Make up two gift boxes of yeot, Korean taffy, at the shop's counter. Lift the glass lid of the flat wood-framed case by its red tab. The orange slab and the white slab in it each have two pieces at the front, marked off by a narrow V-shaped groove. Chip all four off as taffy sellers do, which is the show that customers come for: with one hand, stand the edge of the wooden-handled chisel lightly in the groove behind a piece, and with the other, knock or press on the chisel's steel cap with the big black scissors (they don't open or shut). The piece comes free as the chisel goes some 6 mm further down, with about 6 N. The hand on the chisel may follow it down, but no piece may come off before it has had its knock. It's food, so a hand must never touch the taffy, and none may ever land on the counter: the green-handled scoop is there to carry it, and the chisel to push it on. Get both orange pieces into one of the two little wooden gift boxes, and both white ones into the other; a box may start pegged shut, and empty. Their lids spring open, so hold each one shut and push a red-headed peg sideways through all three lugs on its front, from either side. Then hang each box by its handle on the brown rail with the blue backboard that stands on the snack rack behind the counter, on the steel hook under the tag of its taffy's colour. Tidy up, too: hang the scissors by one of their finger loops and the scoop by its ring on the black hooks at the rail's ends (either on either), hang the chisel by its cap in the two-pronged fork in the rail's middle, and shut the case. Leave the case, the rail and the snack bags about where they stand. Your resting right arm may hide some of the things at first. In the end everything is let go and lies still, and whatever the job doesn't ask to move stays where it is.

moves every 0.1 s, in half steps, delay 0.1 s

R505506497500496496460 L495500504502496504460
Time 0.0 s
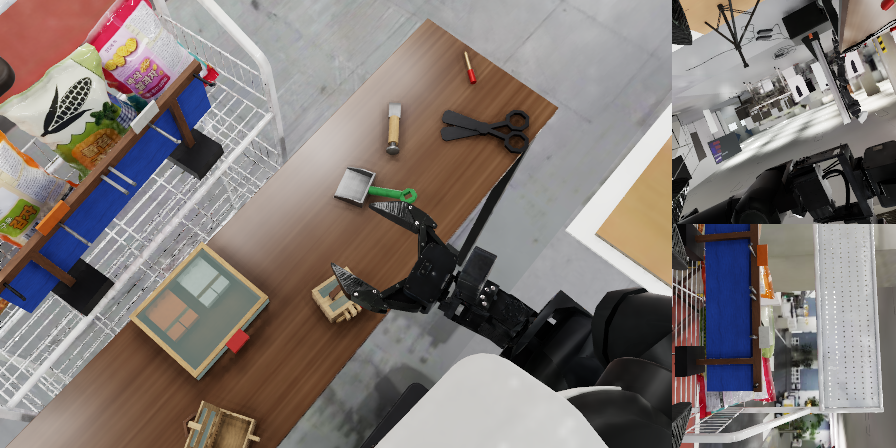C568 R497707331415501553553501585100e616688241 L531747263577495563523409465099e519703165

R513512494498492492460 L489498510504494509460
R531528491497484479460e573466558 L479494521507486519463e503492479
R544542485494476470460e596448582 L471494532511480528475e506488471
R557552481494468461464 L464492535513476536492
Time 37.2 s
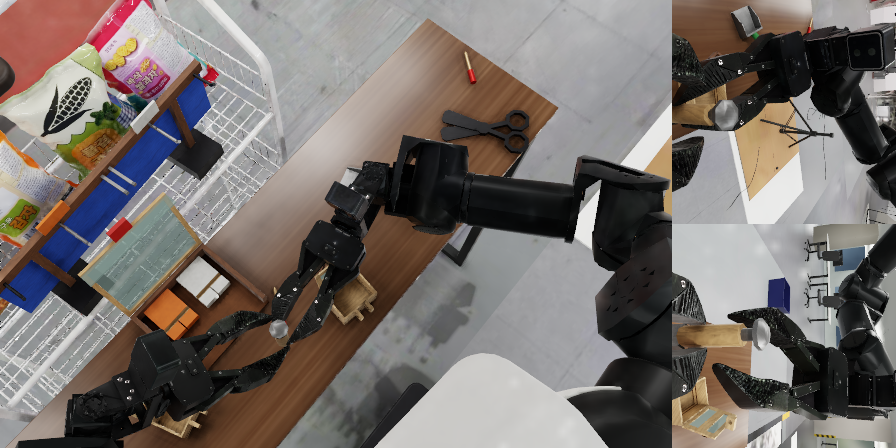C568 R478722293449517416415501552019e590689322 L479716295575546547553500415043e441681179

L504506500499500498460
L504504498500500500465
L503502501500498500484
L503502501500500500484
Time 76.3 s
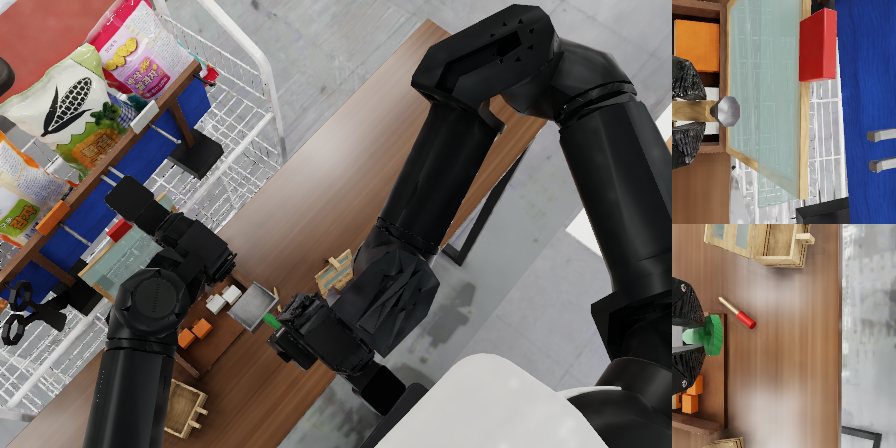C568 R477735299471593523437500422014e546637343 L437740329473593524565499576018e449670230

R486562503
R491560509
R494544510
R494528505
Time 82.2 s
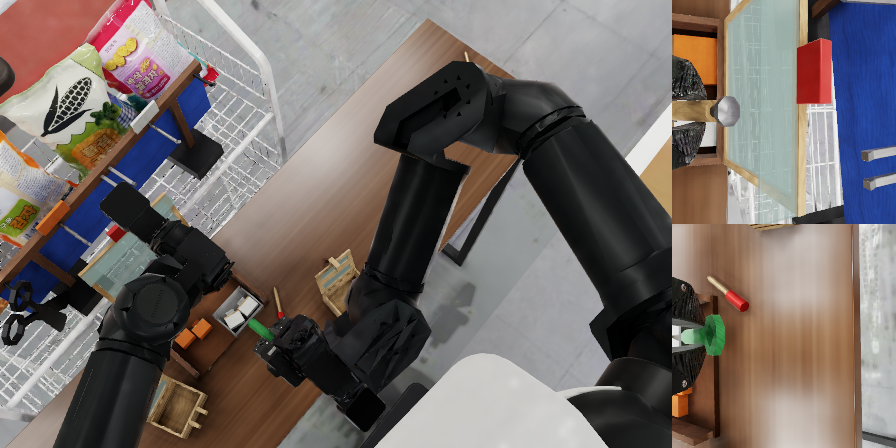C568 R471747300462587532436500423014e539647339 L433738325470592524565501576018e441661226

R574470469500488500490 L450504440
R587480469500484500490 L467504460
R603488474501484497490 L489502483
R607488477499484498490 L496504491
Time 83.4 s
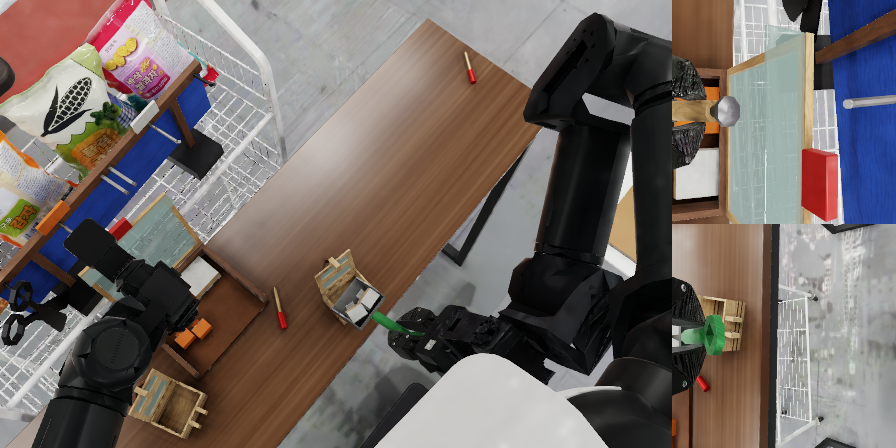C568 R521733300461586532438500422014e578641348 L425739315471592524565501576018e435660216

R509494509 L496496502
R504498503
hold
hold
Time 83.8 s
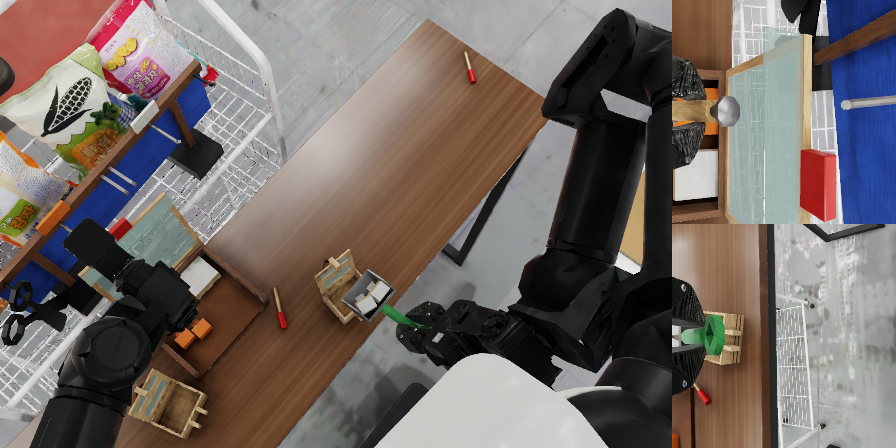C568 R523732302462586533435501424014e582641348 L425739315470592524565501576018e434659216

hold
R500512496500504500490
R500524491499506498490
R498544483496510495490
R497554481493514495490
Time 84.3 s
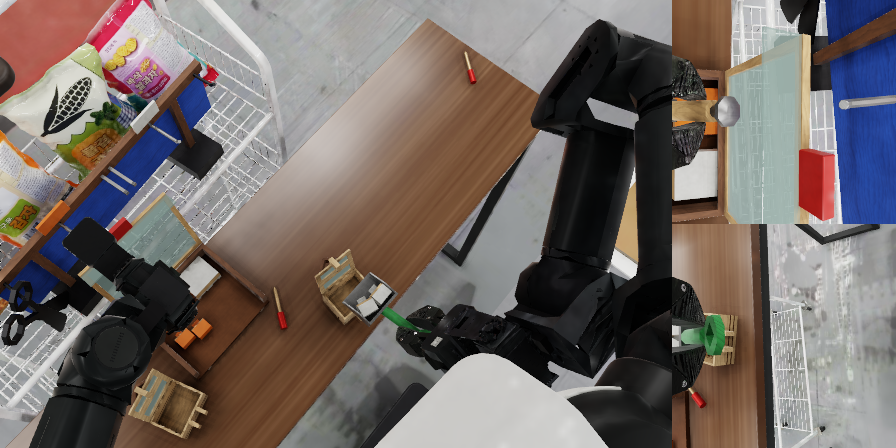C568 R523736301464587534432501427014e579645348 L425739315470592524565501576018e434659216

R497538486496510497490
R494518492491508491490
R490510494483508484490
R477492502479506484490
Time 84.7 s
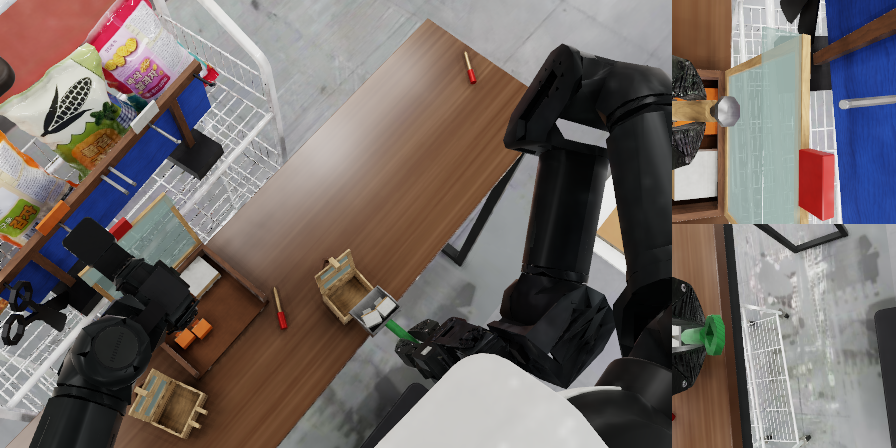C568 R524743298474592531427502432014e573649347 L425739315470592524565501576018e434659216

R477482507476504483490
R471472514480502485490
R470470517482500486490
R472474520482500486490
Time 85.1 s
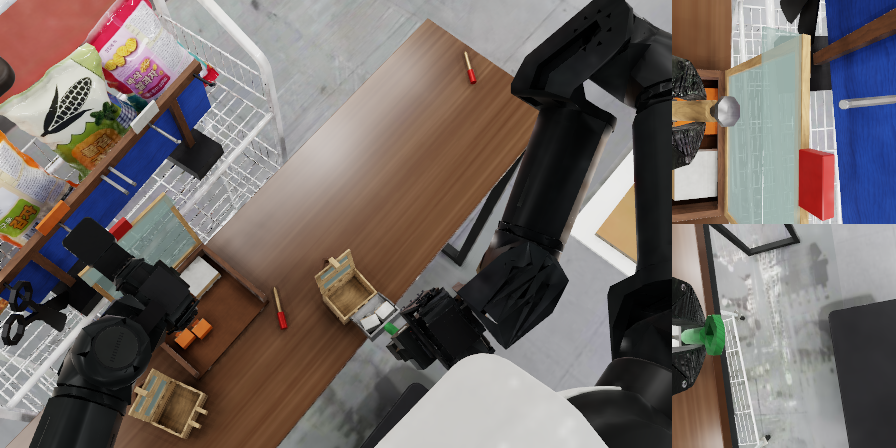C568 R523741298490598514425502434014e575637349 L425739315470592524565501576018e434659216

R473474522482502486490e517466498
R476476523482502486490
R475478521482502486490
R480484519487500491490
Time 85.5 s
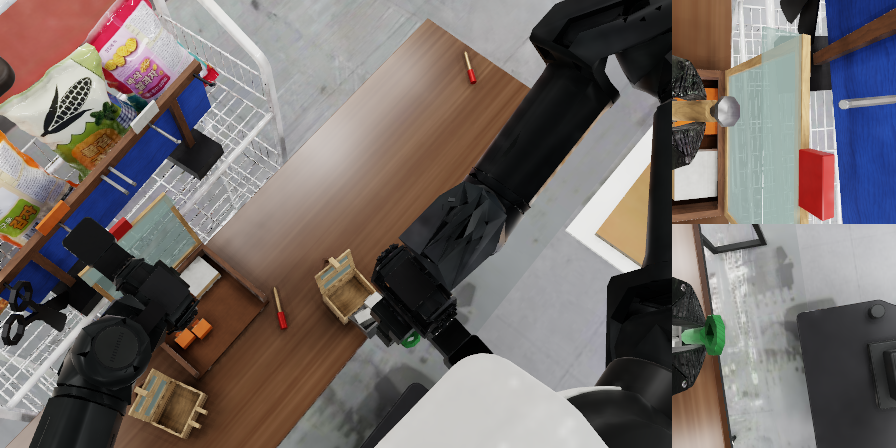C568 R521737300502600500425502434014e577631349 L425739315470592524565501576018e434659216

R482488513493500495490
R492494506
R493498504
hold
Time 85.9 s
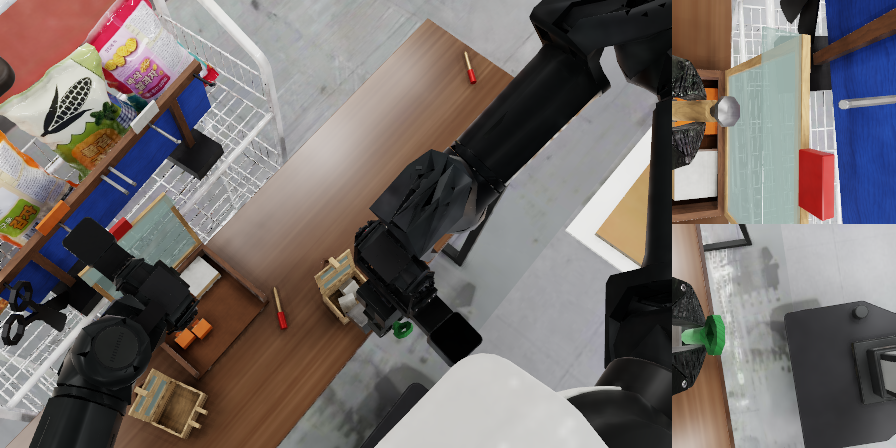C568 R518735302506600495425501434014e576629348 L425739315470592524565501576018e434659216

hold
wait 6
R506494495504498505490
R514488487509496509490
R515482471514492515490
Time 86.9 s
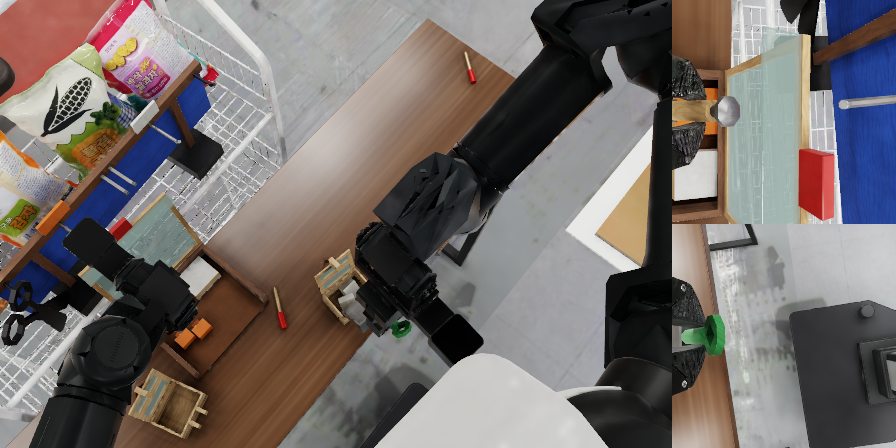C568 R518735302504600498426501433014e576629348 L425739315470592524565501576018e434659216

R510478462519486520490
R466488454516480519490
R424502453511476514490
R384508463511478514490
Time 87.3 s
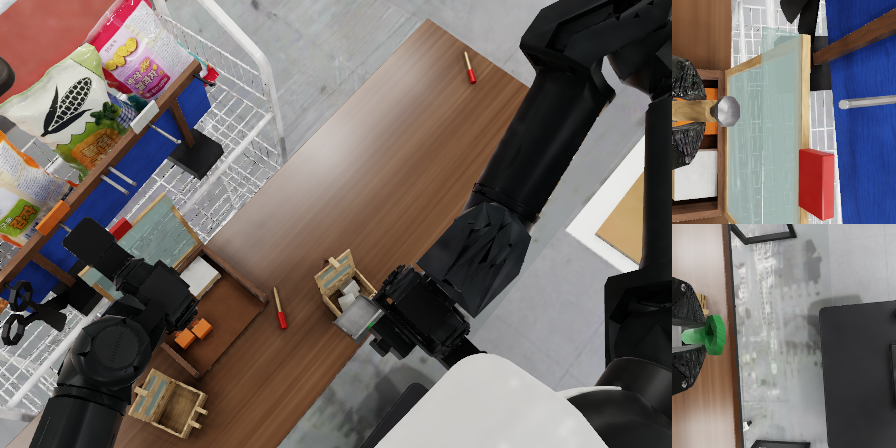C568 R514732295490599509433501425014e570630348 L425739315470592524565501576018e434659216

R371510467511482514490
R367510469510494515490
R369512468509502514490
R374516470508508512490
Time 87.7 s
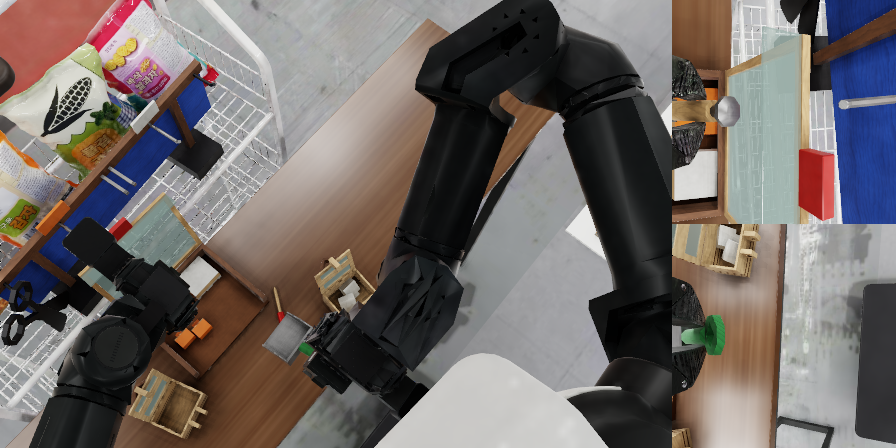C568 R489734288479597516441500419014e544632342 L425739315470592524565501576018e434659216

R375516472508510512490
R405530484506508508490
R434542492504506505490
R466556503
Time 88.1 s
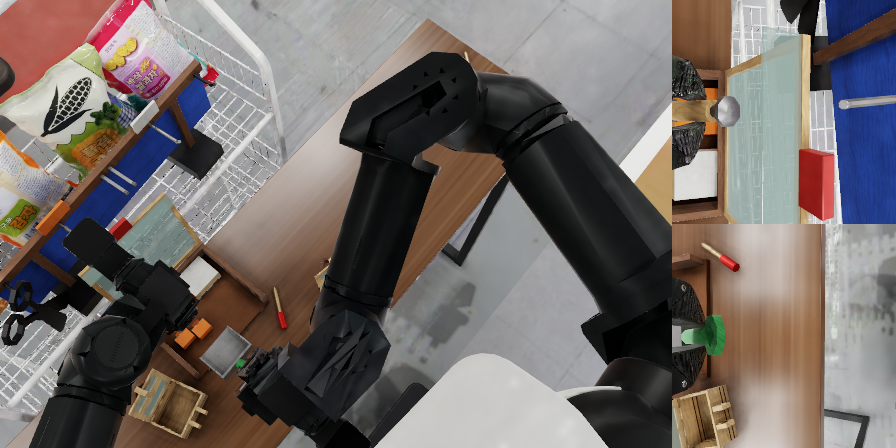C568 R467738283474594521437500422014e527638333 L425739315470592524565501576018e434659216

R482562509
R495552512e503540496
R497536508e507536501
R500516504
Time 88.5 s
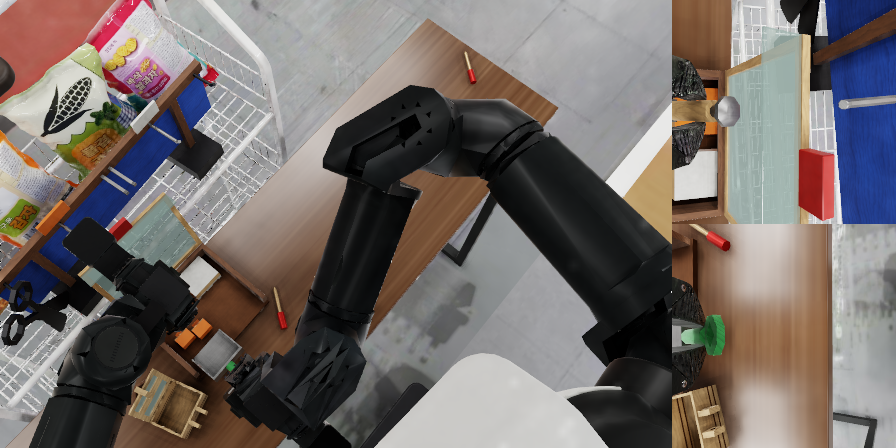C568 R463749284474594522436500423014e524644329 L425739315470592524565501576018e434659216

R500504504
hold
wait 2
R492504511497502499490 L497510504498500496490
R486508518496502495490 L494522505496500493490
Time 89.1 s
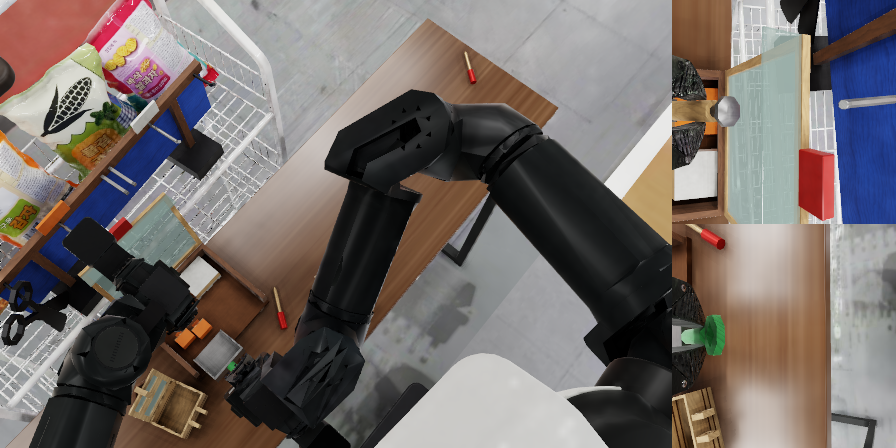C568 R463750284474594522436500423014e525647330 L425739315471593524565501576018e435659216

R483508520 L495524503
R485506514 L497522499
R487504511e508514503 L502520499
R489502510e508516503 L503520496
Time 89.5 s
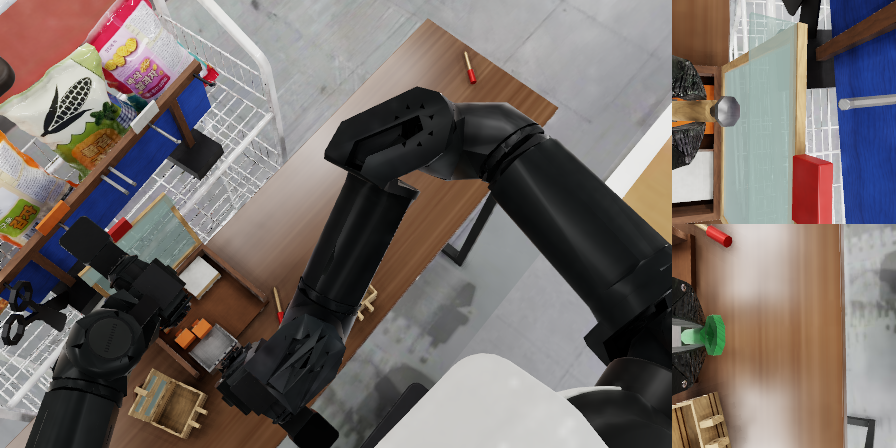C568 R460751287476595521436500423014e525647330 L424743316473593523565500576018e436659218

R489502501 L503514496
R488502495 L505510496
R490502494 L507508492
R492502502 L512506488
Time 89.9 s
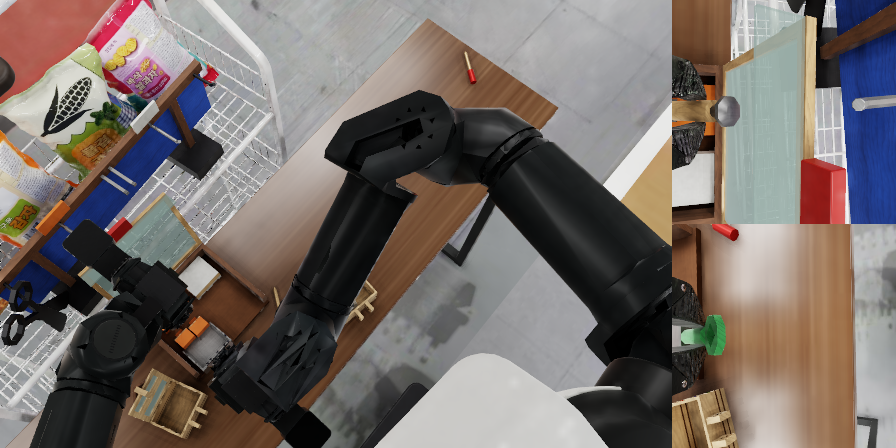C568 R458751288476595521435500424014e525649329 L424745316473593523565500576018e436660218

R492502506e508514503 L514504484
R493502508e508516503 L514504484
R495502509 L519504484
R498502510 L518504482
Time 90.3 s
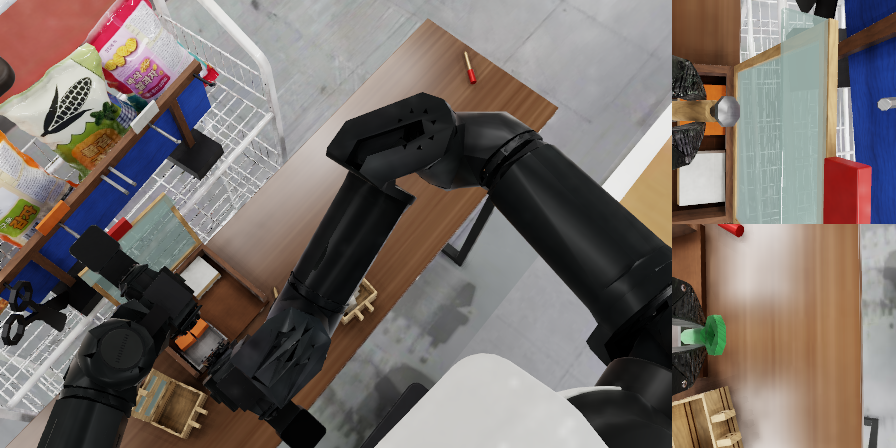C568 R456751288476595521436500423014e526650329 L427745314473593523565500576018e435661216

R497500508 L516500483
R497500508 L514500484
R498502505 L513500489
Re508514503 L511502490
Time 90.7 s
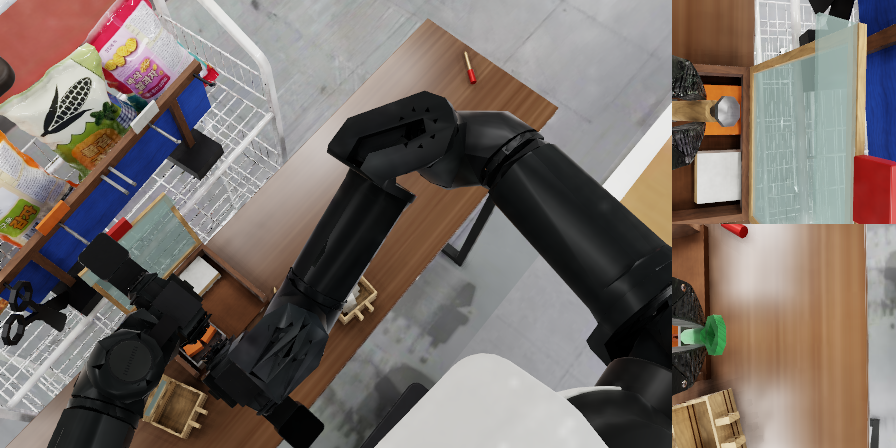C568 R455752289476595520436500423014e526651330 L430745311473594523565500576018e435662214

R505500502502498504490e513516505 L496494500
R508500498506496508490 L485486510
R507500496504498505490 L485486510
R513504496504496505490 L488482512
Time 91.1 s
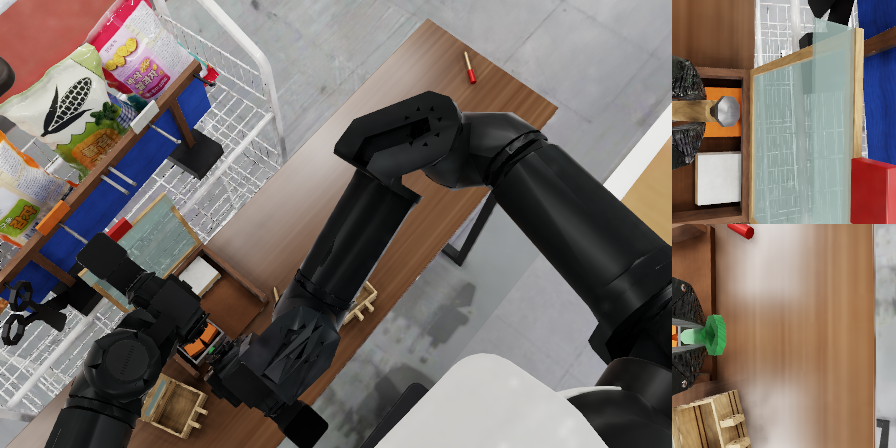C568 R456751290472593523437500423014e528652331 L429743311473594522564500576018e435661214

R513502498506492508490 L489486510
R517502498505492506490 L488484512
R513502500505494506490 L489488510
R507500501504496505490e512512505 L495492507
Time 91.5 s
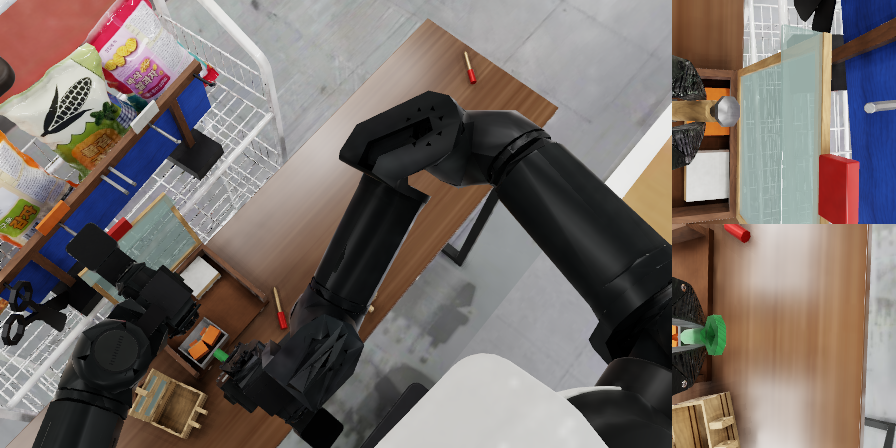C568 R457751289466591524440499420014e530653332 L427741313473594523564500576018e434659215

R512500501503494501490e515510508 L494494505
R512498501501492502490 L493492508
R511494504502490504490 L491492509
R511494504503490505490 L491492509
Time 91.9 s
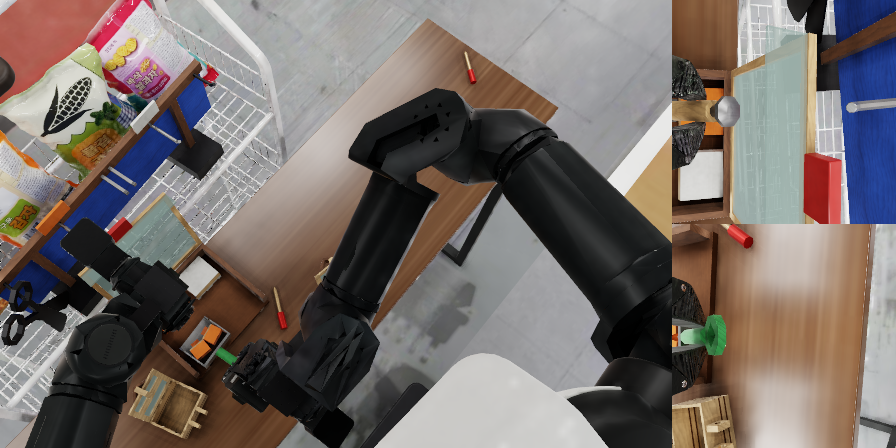C568 R459751290463590525444500417014e532654333 L425740314473594523565500576018e435658217

R508498503502494504490 L495494504
R504500500 L499496503e497488504
hold
hold
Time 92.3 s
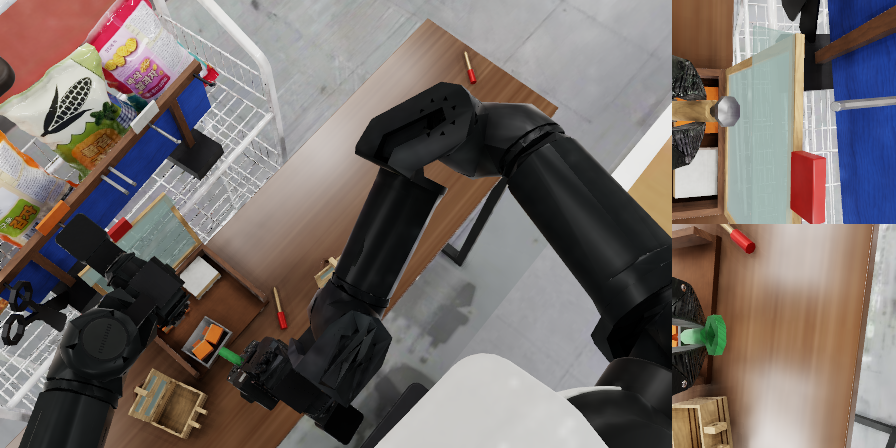C568 R460750290461589524447500415014e534653334 L425739315473594523564500577018e434657217

hold
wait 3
R508492503500496500490 L499492494503504505490
R516482506503490501490 L497484490506506508490
R527468505504480503490 L490468476517510516490
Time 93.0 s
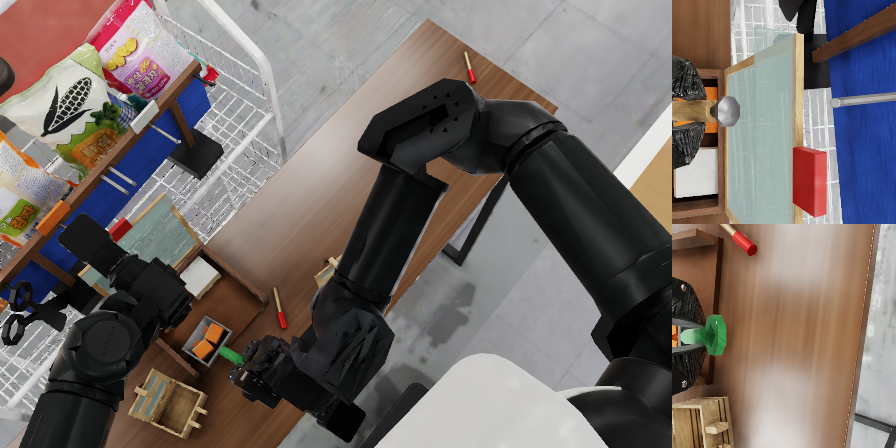C568 R461749291460588524449500414014e535652336 L425738315472593525566500575018e433656215

R537458498504474503490 L482456464524514522490
R536454478503478501490 L475460439527526523490
R529456455501482502490 L464466426529534524490
R517462438501488502490 L448476412529536524490
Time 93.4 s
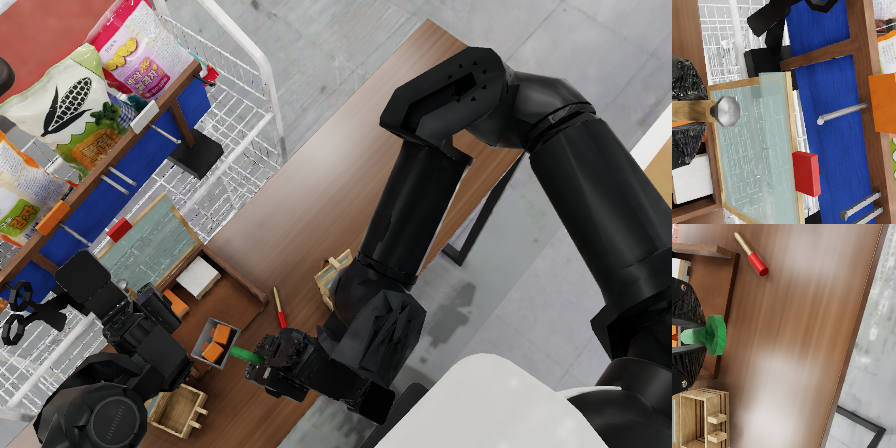C568 R467741289455587519462501408014e539646339 L421728309464581547577498564018e428655196

R508468434500492500490 L445486406528540522490
R487474424498494501490 L446498398527540518490
R477480425500496500490 L446506390525540515490
R468486431 L453520390523538511490
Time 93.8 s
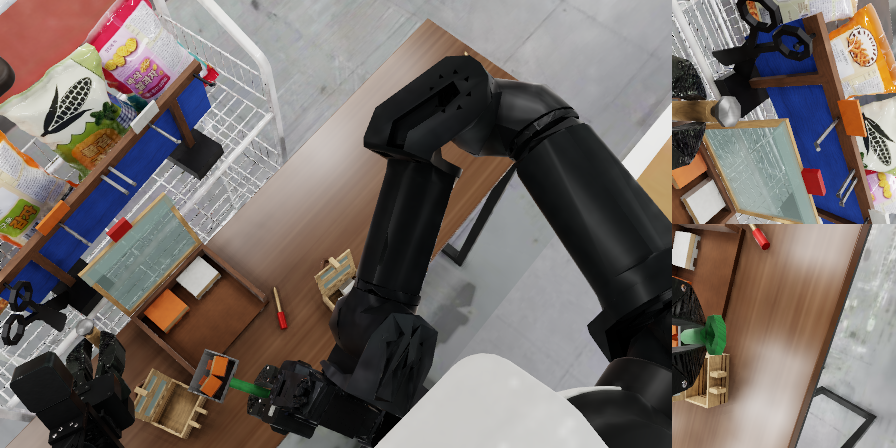C568 R468735276454587518467501406014e533645336 L411723293472561574593498536018e429650165

R465490437 L455528389520536510490e544496407
R474494457 L466534403514530506490
R483496470 L469530419511522504490
R492500488 L480520450508514503490
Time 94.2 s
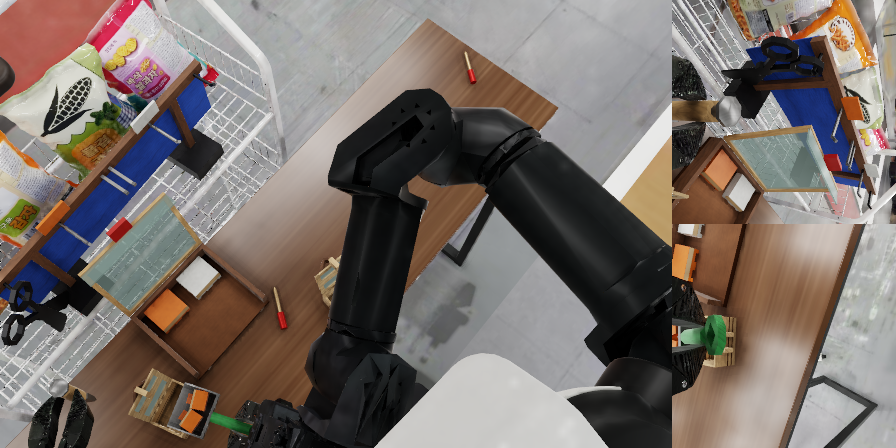C568 R463733265454587517468501405014e524647329 L405725277489548587599500513018e436649149

R496500493e507520501 L484518463504508503490
Re511518504 L496510482
L496508491
L498506496
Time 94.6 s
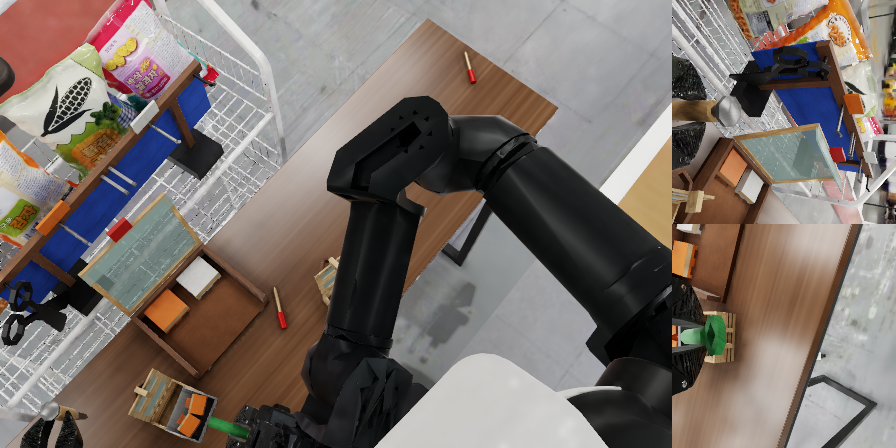C568 R462734264454587517467501406014e524650328 L403727270495543590600501505018e437649147

L499504498
L501504497
L501504497
L501504497
L501504497
L501504497
L501504497
L501504497
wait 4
R502512499
R502522499497500499490
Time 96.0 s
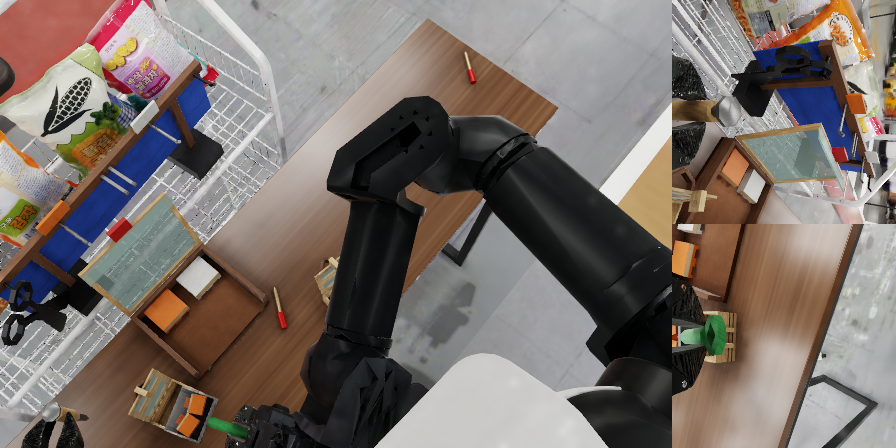C568 R462734264454587517467501406014e524650328 L403727270495544590600501505018e437649147

R505542497496502493490
R506552499497506488490
R505536497496504493490e506532495
R499514498493502486490e505518497
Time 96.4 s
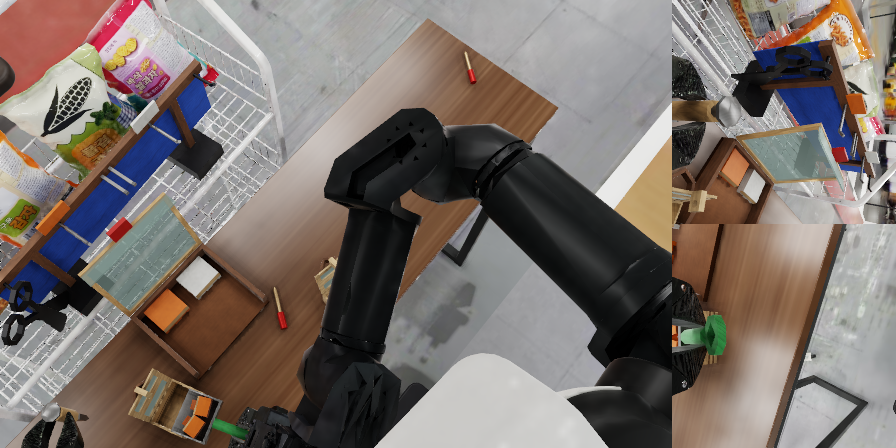C568 R462741264458589516465501406014e524653327 L403727270495544590600501505018e437649147

R495504498490504476490
R479490502490506474490
R480484501490506474490
R477478507490504476490
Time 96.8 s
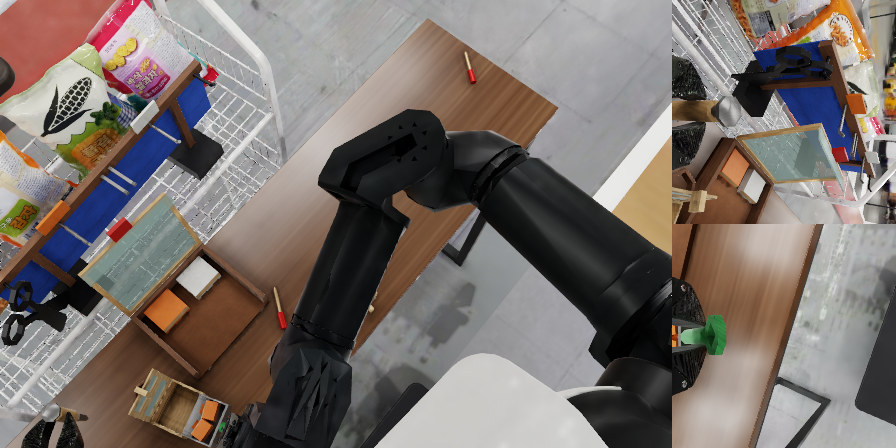C568 R463742263476596511463501407014e522654325 L403727270495544590600501505018e437649147

R477478507489502477490
R476478510489502477490
R476478510490502476490e477496476
R478480509491502478490e474500470
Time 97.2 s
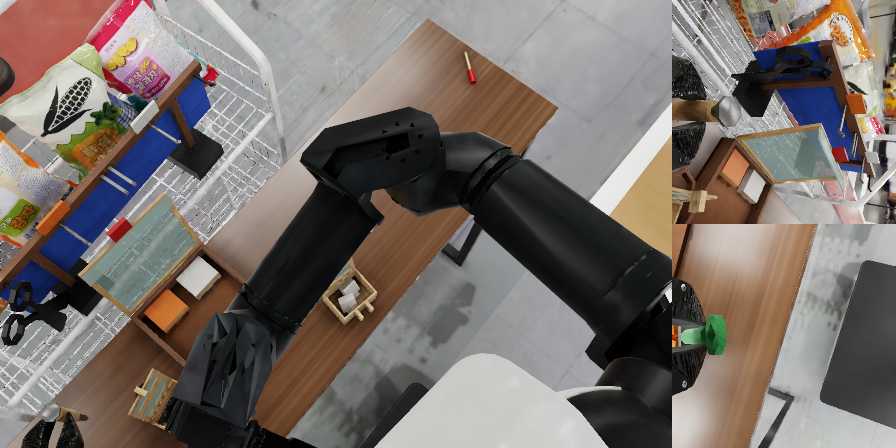C568 R461739264492600504462500407014e519650323 L403727270495544590600501505018e437649147

R480482505489502478490
R486488507494500483490
R486492509497502490490
R495496503
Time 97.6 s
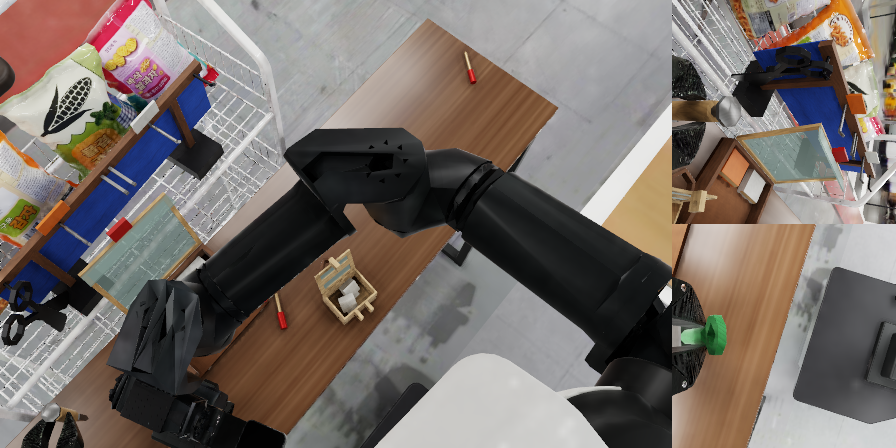C568 R457735265508600498463501407014e514649317 L403727270495544590600501505018e437649147

hold
Re502508499
Re502508499
hold
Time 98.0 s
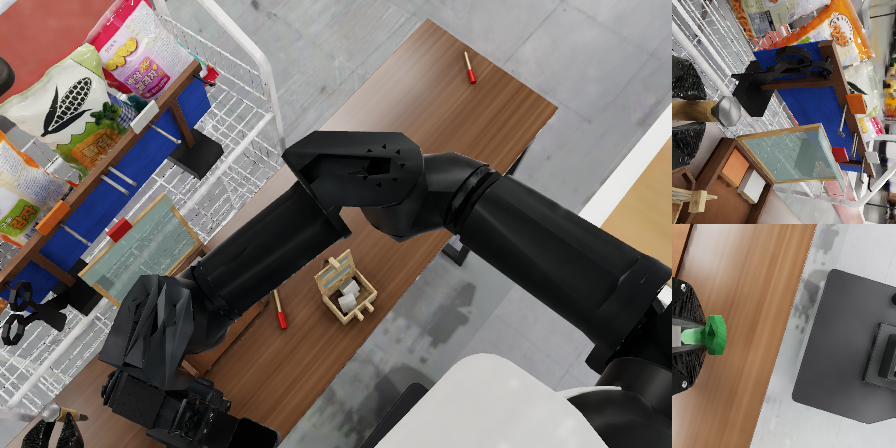C568 R457735265509600497462501407014e513650316 L403727270495544590600501505018e437649147

hold
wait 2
R508496498503498505490
R516490497503496512490
R533478499505494524490
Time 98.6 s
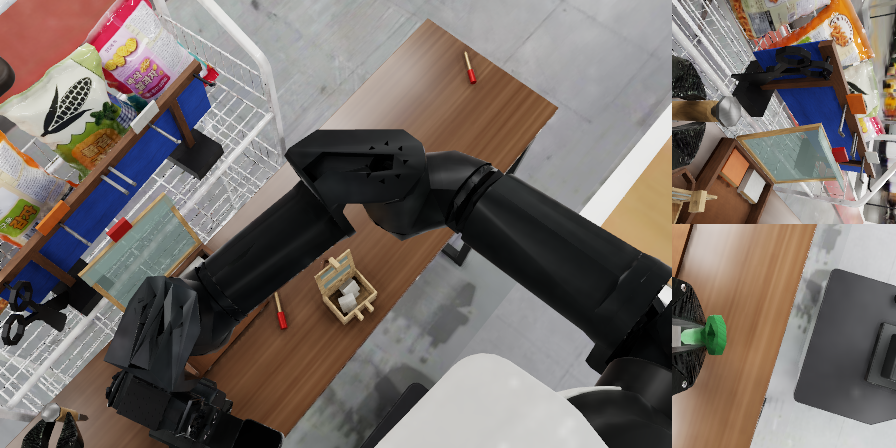C568 R458735265507600498462501407014e515650318 L403727270495544590600501505018e437649147

R543468506507492537490
R544466536505492547490
R537468562499494554490
R530474592498502555490
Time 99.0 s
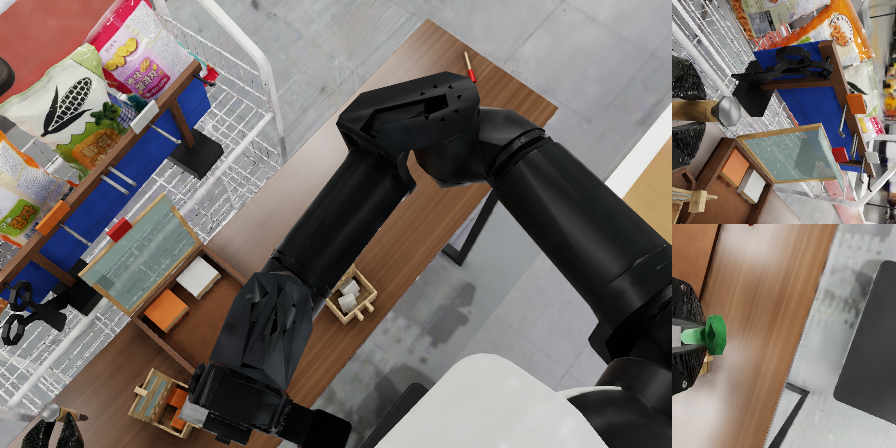C568 R463729272478597503466495406014e532649333 L403727270495544590600501505018e437649147

R532478593494502552490
R529482597485514547490
R525484597476524543490
R521486597463538534490
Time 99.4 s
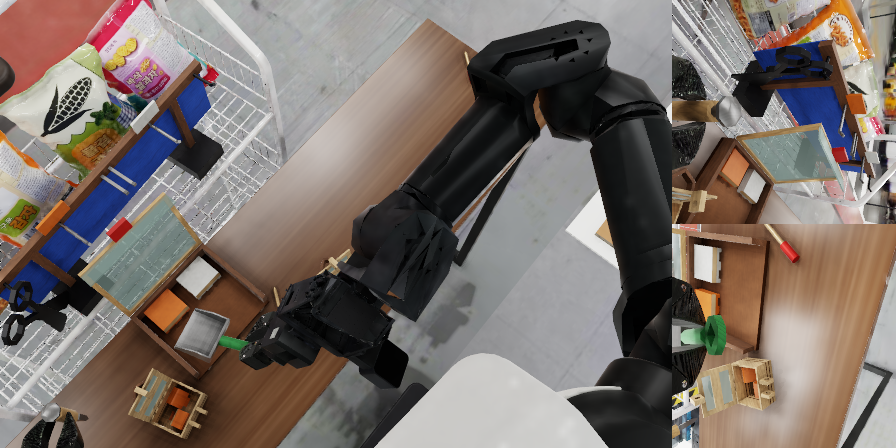C568 R466724294443582500464475410014e566649346 L403727270495544590600501505018e437649147

R519488598452548525490
R511486604450554525490
R510486607450554525490
R509488605449554523490
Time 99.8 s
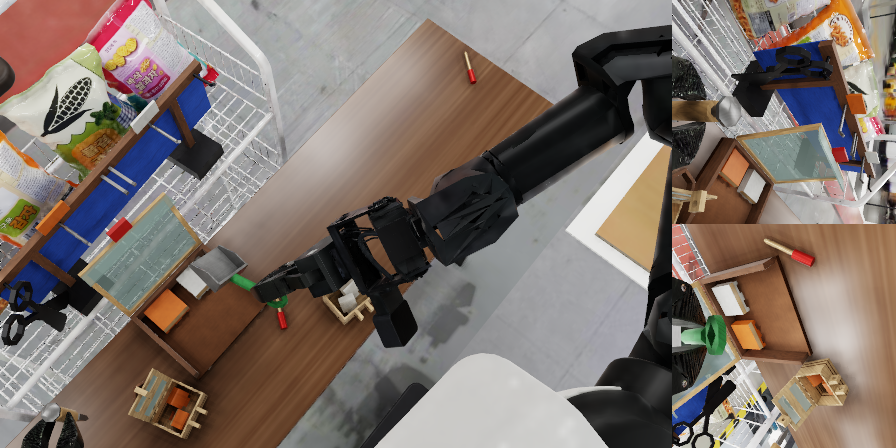C568 R469721311428570497449444435014e592649345 L403727270495544590600501505018e437649147

R507488606448554521490
R502492599448556516490
R498494597447556510490
R494492588446554508490
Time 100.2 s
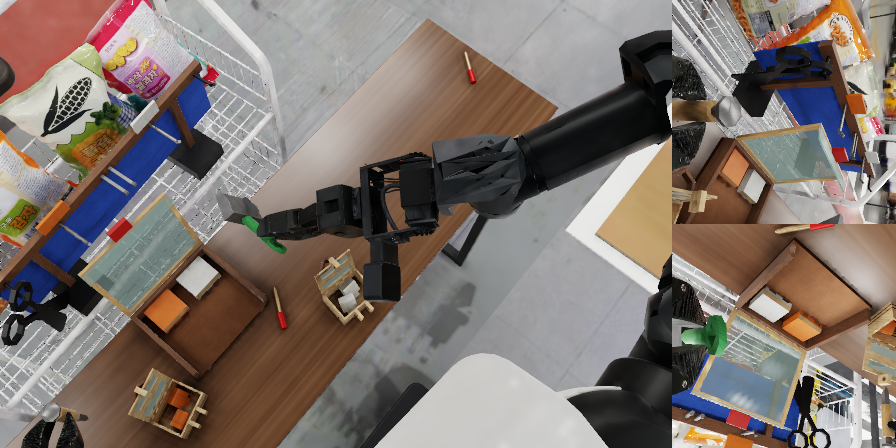C568 R470719334419558504442419492014e602647342 L403727270495544590600501505018e437649147

R491492591447554506490
R490492589446556504490
R488490586447554506490e480490510
R487490582449554505490e474492510
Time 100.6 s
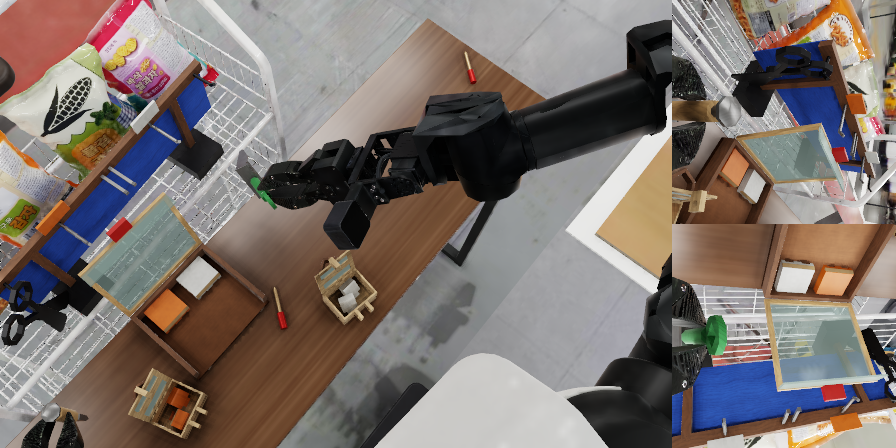C568 R469719351420559512452426547014e601647342 L403727270495544590600501505018e437649147

R487492587450556502490
R480492579452560501490
R476492574456562501490
R473494562457562499490
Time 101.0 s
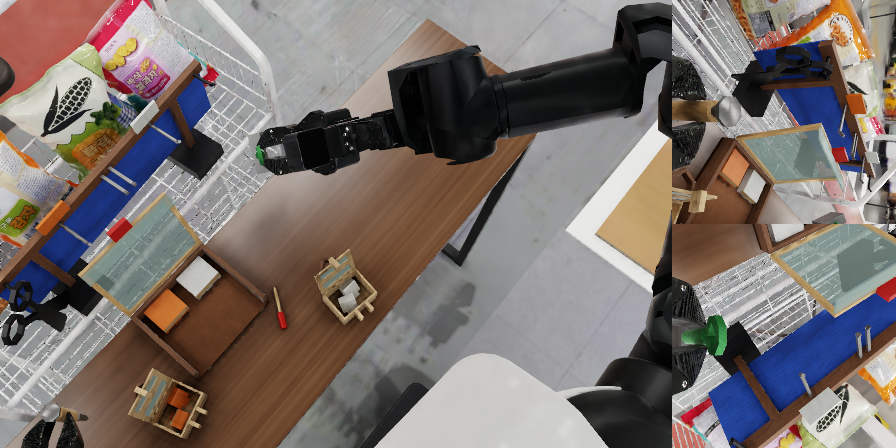C568 R467719366427565522482452586014e593647345 L403727270495544590600501505018e437649147

R472498561458564496490
R469494560460562495490
R473496558462560496490
R477496553467552496490
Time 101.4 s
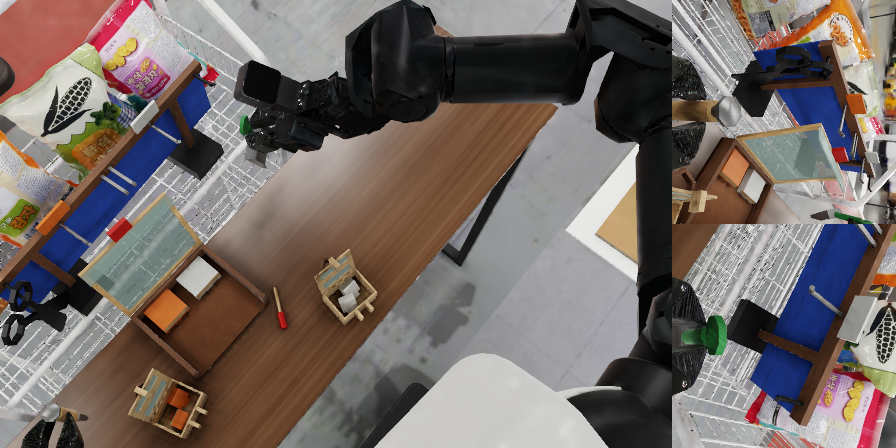C568 R462720377442576530523480595014e579650347 L403727270495544590600501505018e437649147

R483500546471544496490e431492500
R485498538479536497490e446488499
R490500534483530497490
R494502519488518497490
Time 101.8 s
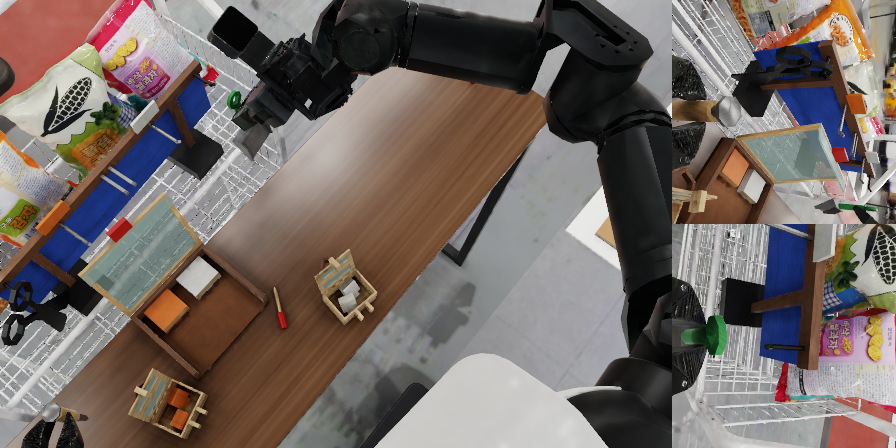C568 R459720385453583530550497586014e566650347 L403727270495544590600501505018e437649147

R496500511493512499490
R495496504497506499490
R496498500
R496498497
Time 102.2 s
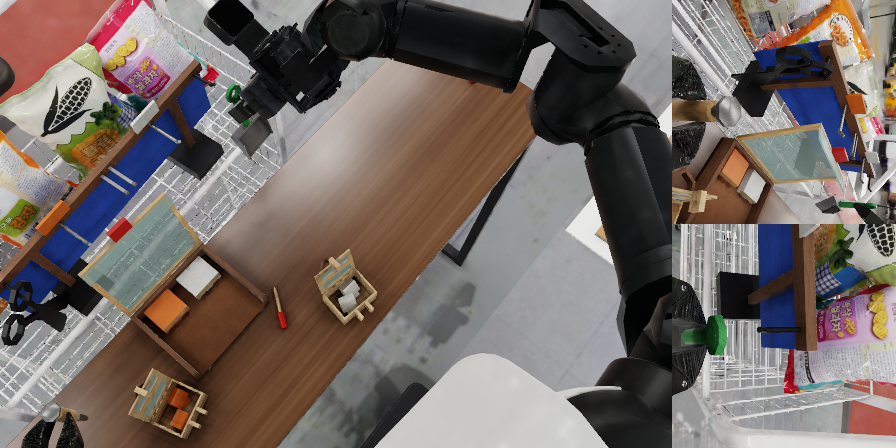C568 R459721387456585530557501582014e562649346 L403727270495544590600501505018e437649147

hold
hold
R488500503
R479502508
R471504514499498498490
